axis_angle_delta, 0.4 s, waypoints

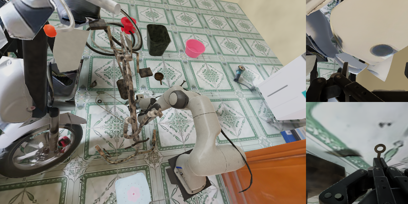R 622 -216 59, 42 40 -81, -68 74 1, 5. L 357 734 829, 46 -1 -89, 3 100 0, 87. Camera 81 -3 1218, 39 -34 -86, -37 -91 19

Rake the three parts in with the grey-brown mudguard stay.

right position: 2.2 1.9 -4.1; rotation: 0.17 -0.90 -0.40 1.1; gripper: 0.0
